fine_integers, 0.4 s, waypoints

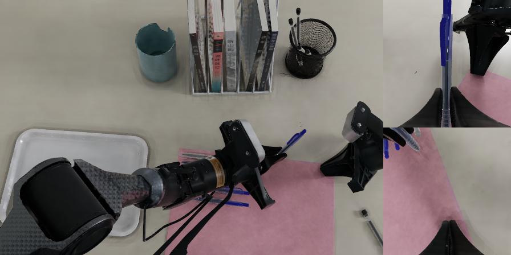R 288 -241 14, -5 69 -72, 80 -40 -44, 0. L 298 -137 58, 38 -83 -40, -91 -42 -1, 8. Camera 3 -4 853, 40 2 -92, 1 -100 -2
28790,-24052,1447,-21420,-11004,-3811,0,29819,-13697,5756,18738,-12143,12315,760

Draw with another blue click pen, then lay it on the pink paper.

28694,-24254,986,-21593,-11108,-3685,0,30112,-13454,7724,18871,-12162,12327,0
